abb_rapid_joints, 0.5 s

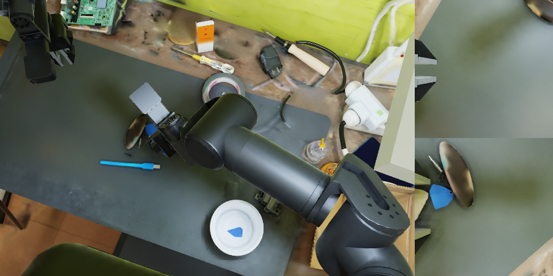R joints -55 -5 87 -80 -68 52 -19, 355 166 19, 20 43 -88, 91 -43 0, 54. L joints -60 65 -73 -71 -30 -49 -64, 419 424 105, 0 0 -100, -54 84 0, 15. Camera 157 -23 873, 25 10 -96, 36 -93 0
T_ROB_R: MoveAbsJ [-54.8,-4.7,87.2,-79.6,-68.4,52.3,-19.4], vmax, fine, tool0;
T_ROB_R: g_MoveTo 53.7;
T_ROB_L: MoveAbsJ [-60.2,64.7,-72.5,-70.9,-30.0,-48.5,-63.6], vmax, fine, tool0;
T_ROB_L: g_MoveTo 15.4;

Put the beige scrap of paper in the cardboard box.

T_ROB_R: MoveAbsJ [-54.6,-4.5,87.5,-79.1,-68.2,52.1,-19.2], vmax, fine, tool0;
T_ROB_R: g_MoveTo 54.2;
T_ROB_L: g_MoveTo 16.7;
